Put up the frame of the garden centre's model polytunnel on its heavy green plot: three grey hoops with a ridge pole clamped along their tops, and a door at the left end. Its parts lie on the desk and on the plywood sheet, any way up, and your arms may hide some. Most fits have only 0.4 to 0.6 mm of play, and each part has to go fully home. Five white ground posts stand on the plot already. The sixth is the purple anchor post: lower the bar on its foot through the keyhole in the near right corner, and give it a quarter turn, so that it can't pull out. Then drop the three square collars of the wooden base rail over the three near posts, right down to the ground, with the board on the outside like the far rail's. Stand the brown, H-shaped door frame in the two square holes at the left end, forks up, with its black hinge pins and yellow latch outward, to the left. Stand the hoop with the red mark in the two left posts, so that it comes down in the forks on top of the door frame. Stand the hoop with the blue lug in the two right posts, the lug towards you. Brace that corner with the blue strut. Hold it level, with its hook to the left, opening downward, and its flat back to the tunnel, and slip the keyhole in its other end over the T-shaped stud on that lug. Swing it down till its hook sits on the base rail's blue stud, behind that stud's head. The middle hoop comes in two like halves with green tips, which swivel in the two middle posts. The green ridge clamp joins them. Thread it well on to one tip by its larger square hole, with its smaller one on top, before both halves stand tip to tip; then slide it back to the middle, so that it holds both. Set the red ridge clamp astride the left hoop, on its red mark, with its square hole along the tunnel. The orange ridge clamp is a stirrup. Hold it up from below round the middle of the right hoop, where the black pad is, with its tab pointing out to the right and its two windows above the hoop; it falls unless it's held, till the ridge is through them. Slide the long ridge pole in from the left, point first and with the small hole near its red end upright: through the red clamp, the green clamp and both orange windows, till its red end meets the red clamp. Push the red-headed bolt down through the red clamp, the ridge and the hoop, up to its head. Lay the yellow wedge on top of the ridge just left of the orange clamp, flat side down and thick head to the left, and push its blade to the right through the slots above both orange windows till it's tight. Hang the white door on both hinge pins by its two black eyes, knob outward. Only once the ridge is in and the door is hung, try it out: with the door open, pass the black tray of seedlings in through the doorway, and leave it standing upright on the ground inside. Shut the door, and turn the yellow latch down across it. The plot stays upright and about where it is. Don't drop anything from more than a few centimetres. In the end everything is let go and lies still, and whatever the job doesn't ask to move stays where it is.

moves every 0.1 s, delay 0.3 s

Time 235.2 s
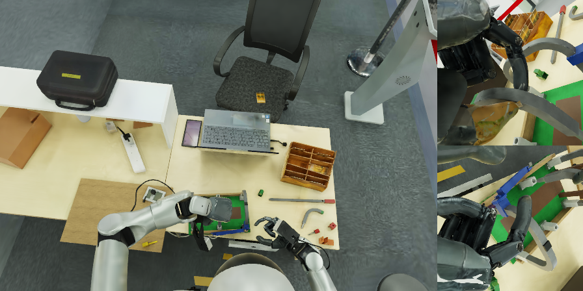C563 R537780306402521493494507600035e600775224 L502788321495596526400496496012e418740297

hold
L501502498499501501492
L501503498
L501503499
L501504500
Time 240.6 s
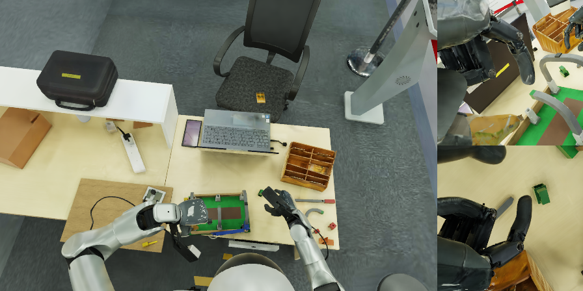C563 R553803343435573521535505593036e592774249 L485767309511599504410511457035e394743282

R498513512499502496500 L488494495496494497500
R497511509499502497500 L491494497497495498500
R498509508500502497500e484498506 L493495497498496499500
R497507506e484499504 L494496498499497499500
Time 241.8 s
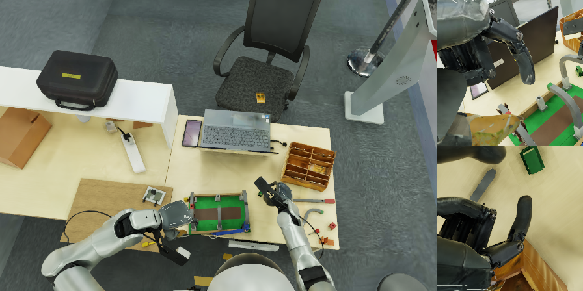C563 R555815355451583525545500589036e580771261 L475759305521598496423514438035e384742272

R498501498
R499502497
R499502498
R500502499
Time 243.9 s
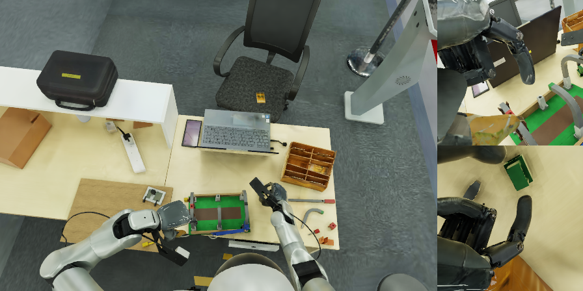C563 R551821357452584525546500589036e575769265 L475759305522598496424514437035e383741271

hold
hold
hold
hold
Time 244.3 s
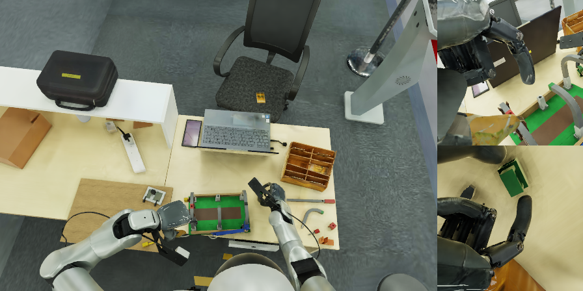C563 R550823357452584525546500589036e574768266 L475759305522598496424514437035e383741271

R500500500500501500466
R500500500499501500466
R500500499499500500485
R500500499500500500485
R501501499500500500485
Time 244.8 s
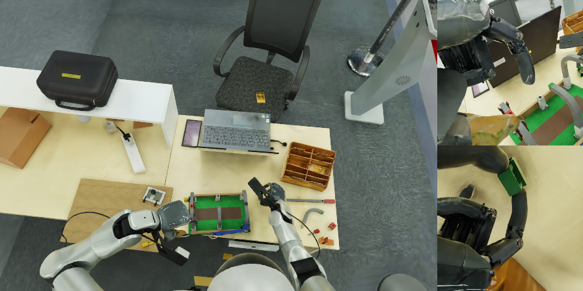C563 R550823358452584525547500589019e573768267 L475759305522598496424514437035e383741271

R501502499
hold
hold
hold
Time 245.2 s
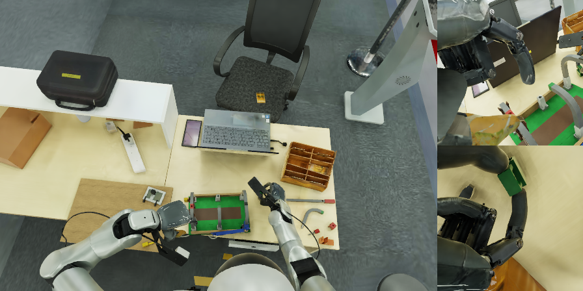C563 R550823358452584525546500589019e573768266 L475759305522598496424514437035e383741271

hold
R500478500
R500455500
R500468500
R500492498
R500503497
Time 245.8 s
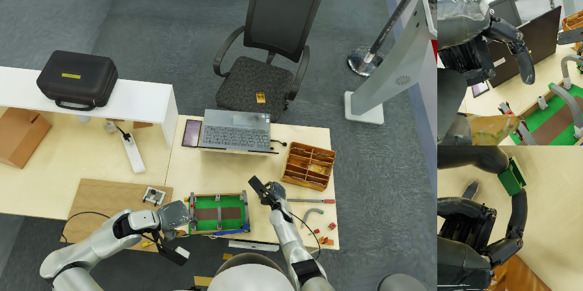C563 R550817358452584524547501588019e574769265 L475759305522598496424514437035e383741271

hold
hold
R492488501502498503490 L504497500505500500514
R484475503504496506490 L507494500509500499514
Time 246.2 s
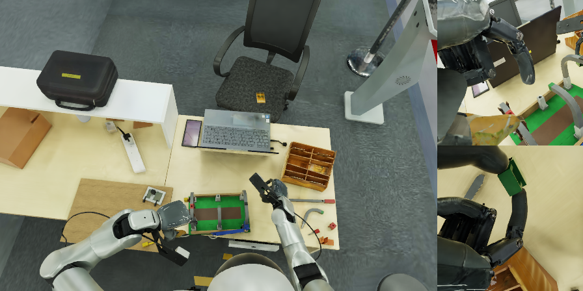C563 R550811358452584525547500589019e575770263 L475759305522598496424514437035e384742271

R481468504505495508490 L510493498511501499508
R489482502503497505490 L506496498506501499500
R489483501503497505490 L507495499506501499500
R484475501504496507490 L508494500509500499500
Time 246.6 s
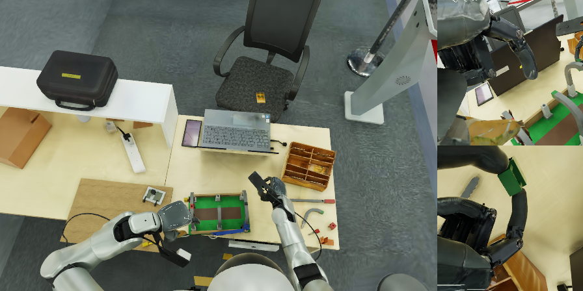C563 R546805359446580526543499590019e575770263 L476757305522597504424520438045e384742271

R480469501505495508490 L510493499511501499500
R478471498504494509490 L510493499511501499500
R477472495504493510490 L510492499511500499500
R478473494504493510490 L510492499511500499500
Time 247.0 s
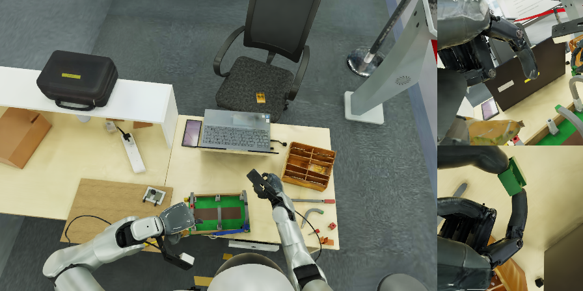C563 R541795359438574527538498592019e574770263 L479755305523596516424528441046e385743271

R478475491503493509490 L511492499511501499500
R477475489502492510490 L511491500512501498500
R478478489502492509490 L510491500511501498500
R478479488502493509490 L510492499511500499500
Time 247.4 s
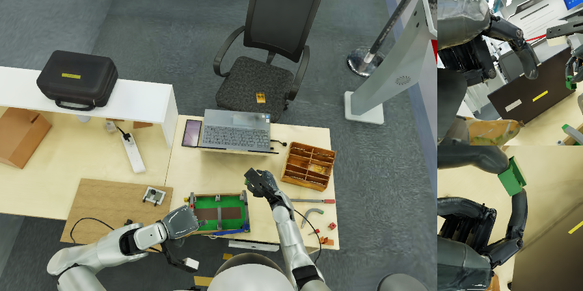C563 R531784357426563524529498596019e572770262 L483752305523592531424537447046e387745272

R477478485502492510490 L511492500512500499500
R479481485501492509490 L510493499510501499500
R480483483500492509490 L511500505509501499500
R478482480500491510490 L513507511509501499500
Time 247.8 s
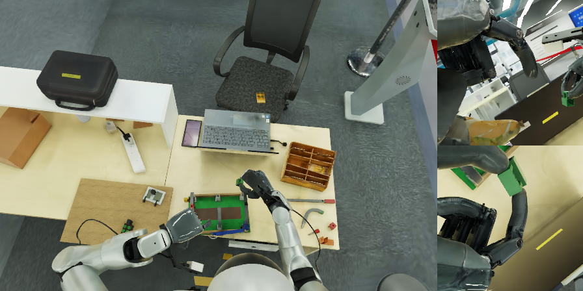C563 R522774353416551516518498598019e569770261 L486749305525585546425547454046e389746273

R482485482500492509490e505502497 L512509510507500500500
R482487480499492509490e508503496 L506504505503500500500
R482488477499491509490 L503500501
R484489480499492508490
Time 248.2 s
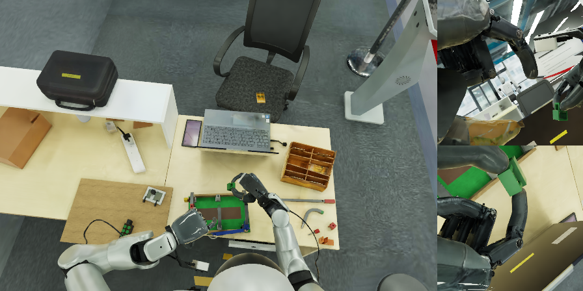C563 R513766345408538505505499600019e567771259 L491750308526578557425554461046e392748274

R485490478498492508490
R483489472497490510490e506504493
R486493477497492508490e510503496
R490498478496493506490
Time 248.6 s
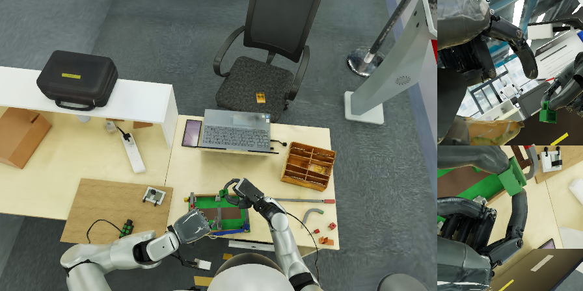C563 R507761337404526493493501600019e568772257 L492751308526577558425554462046e393748275

R490497476496492507490
R490498477496492506490
R494498487498496504490e512501500
R495499489498497503490e515501502
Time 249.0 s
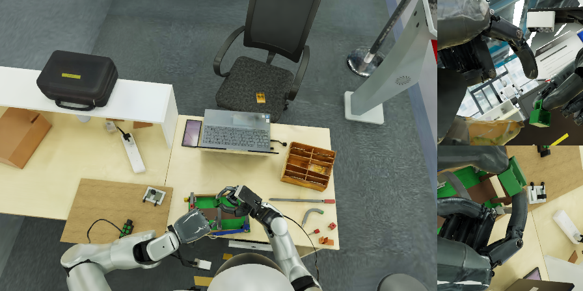C563 R501758327403514480481504598019e570773255 L492751308526577558425555462046e393748275

R496500488498496502490
R495499488498496503490
R496500490498497503490
R497500491499497503490e510500501 Le498496503
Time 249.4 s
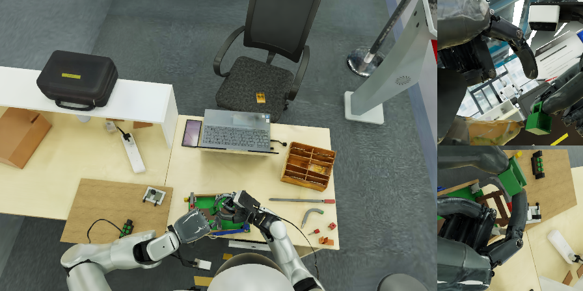C563 R499758321404507473474507596019e573774253 L492751308526577558425554462046e393748275

R497499492499497502490e513500504 Le498495503
R499500495499498501490 L499499501
R498499495
R498499494499499501490
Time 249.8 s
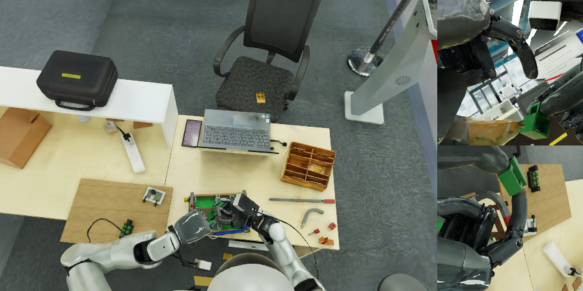C563 R497757317405501468469508595019e574774253 L492751308526577558425554462046e393748275

R498500494499498502490e508499502
R499500497e508499504
hold
hold
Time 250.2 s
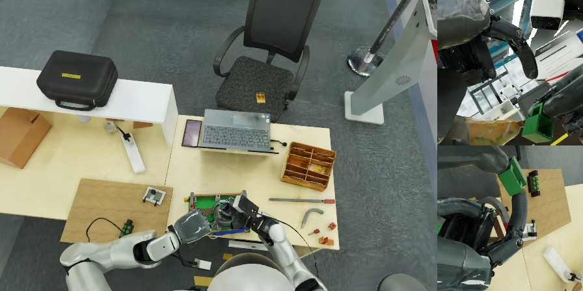C563 R496757315406499467467509594019e576774253 L492751308526577558425554462046e393747276

hold
L501506504
L501511508501500501500
L500513508
L501508503500500502500
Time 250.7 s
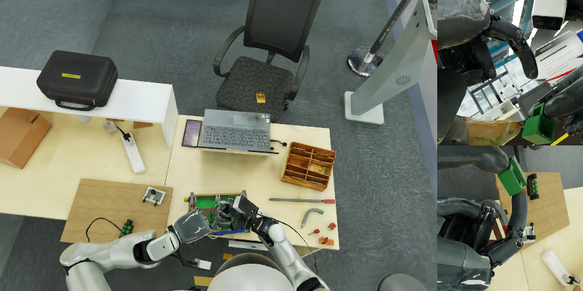C563 R496757314406499466466509594019e578774254 L492751309527577558425555462046e393747276

L501506503
L502505504
L502505504
L502505503
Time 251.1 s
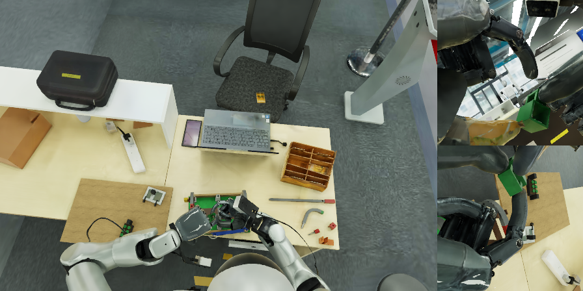C563 R496757314406499466466509594019e578774254 L492755311525577559424553462046e393747276

L502505503
L502505502
L502505502
L501504501
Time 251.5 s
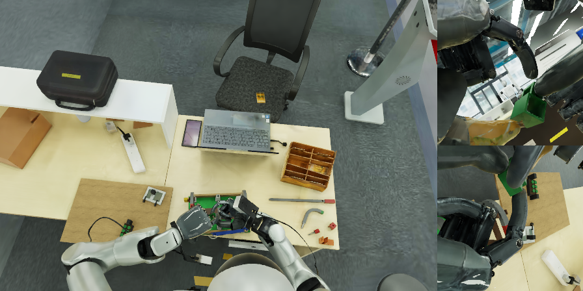C563 R496757314406499466466509594019e578774254 L493757313525577559424553462046e393748276

hold
hold
hold
hold
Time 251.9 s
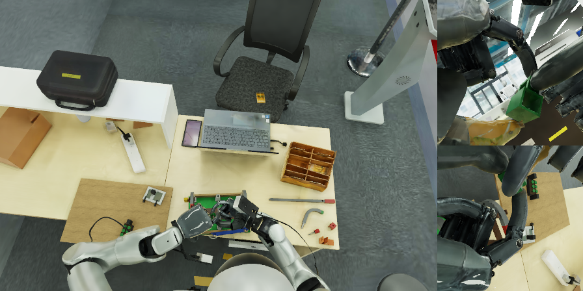C563 R496757314406499466466509594019e578774254 L493758314525577559424553462046e394748276

L501500500500500500460
L501500500500500500460
L500500500500500501472
L500500500500500500472
L500500500500500500472
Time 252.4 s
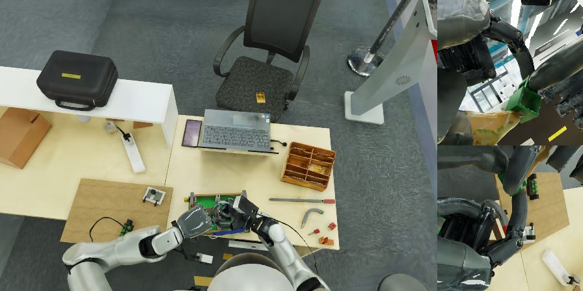C563 R496757314406498466466509594019e578774254 L493758314525577559424553462032e394748276

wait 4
R500500500500500500521
R500500500500500500521
R499500500500500500514
R500500500500500500505
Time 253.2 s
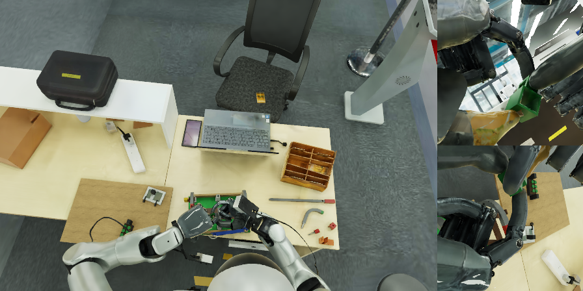C563 R496757315406498466466509594020e578774254 L493758314524577559424553462032e394748276

hold
hold
hold
hold
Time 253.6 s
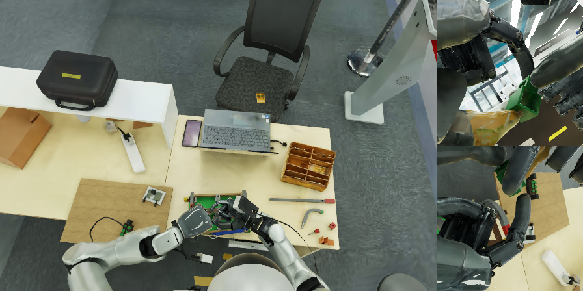C563 R496757314406499466466509594032e578774254 L493758314524577559424553462032e394748276

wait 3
R508500503
R515500505
R516500506
R509500504
R507500503e511498505
R508499503e513497505
R508500503
